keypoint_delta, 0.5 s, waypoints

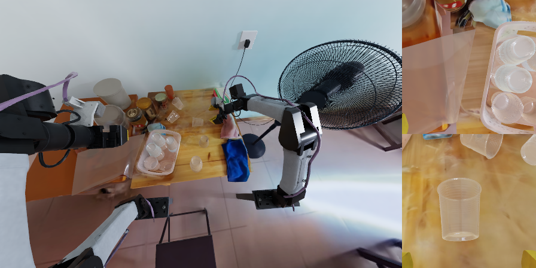R 77 543 415, -85 52 0, -1 -1 100, 74. L -299 349 169, -2 89 46, 100 -1 6, 92. Camera 638, 3 89 46, 100 -3 0

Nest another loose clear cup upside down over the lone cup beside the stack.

R448560498503494489493500480 L500499500504501502495500501
